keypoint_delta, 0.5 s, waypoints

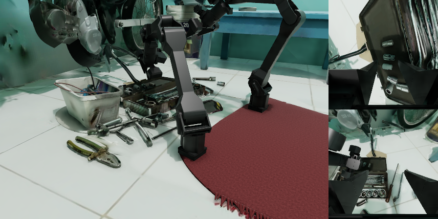R 142 120 1156, -56 66 50, 67 1 74, 86. L -84 306 1117, -14 89 43, 43 45 -79, 47. Camera 409, 0 40 92, 100 0 0

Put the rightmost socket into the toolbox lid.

R500500500500500500500500500 L480442377530502484470521452
